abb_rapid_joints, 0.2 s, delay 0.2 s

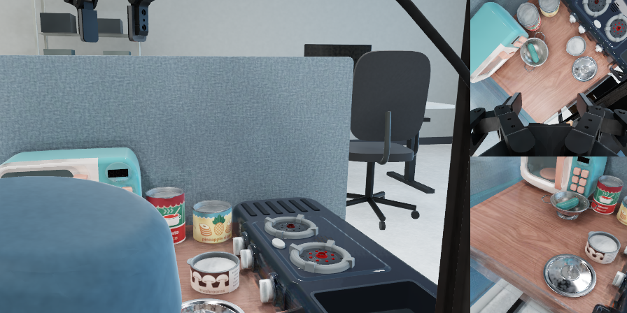R joints -206 -118 112 -85 -89 16, 329 -5 328, 3 1 -100, -67 -74 -3, 70. Camera -211 -50 287, 96 -18 -20, -18 -98 0
MoveAbsJ [-205.9,-117.6,111.7,-85.3,-88.7,16.2], vmax, fine, tool0;
g_MoveTo 70.3;

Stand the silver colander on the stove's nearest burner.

MoveAbsJ [-224.6,-118.1,127.6,-97.1,-72.8,-7.3], vmax, fine, tool0;
g_MoveTo 24.0;
